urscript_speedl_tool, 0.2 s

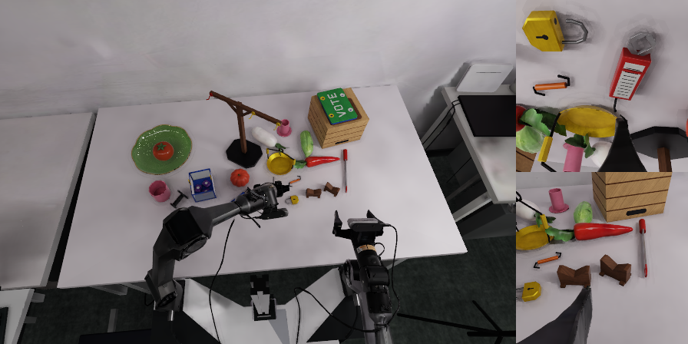R 284 902 341, -2 36 93, 100 3 1, 99. L 15 957 464, 5 85 53, -99 12 -9, 47. Camera 1034, -2 87 49, 100 3 0

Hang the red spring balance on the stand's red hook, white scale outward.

speedl(in_tool([0.000, 0.000, 0.000, 0.00, 0.00, 0.00]), a=5) # right
rq_move(0) # right
speedl(in_tool([0.022, -0.025, 0.018, -0.04, 0.01, 0.23]), a=5) # left
rq_move(135) # left
